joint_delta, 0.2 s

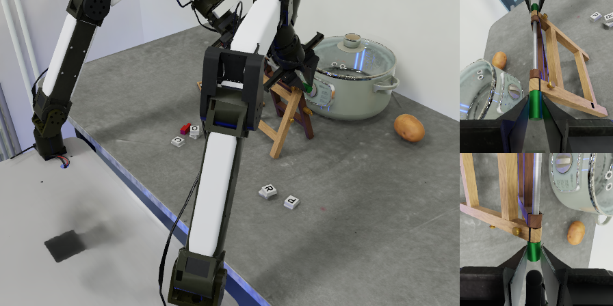R joints 35 124 130 -71 20 -55, 458 -73 188, 49 -7 -87, 86 -8 50, 15. L joints -4 119 106 -47 54 92, 481 124 183, 21 -83 -52, -87 9 -49, 14. Camera -263 -715 736, 49 62 -61, 78 -62 0

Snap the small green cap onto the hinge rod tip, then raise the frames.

R500499499501500500515 L500500500500500499486
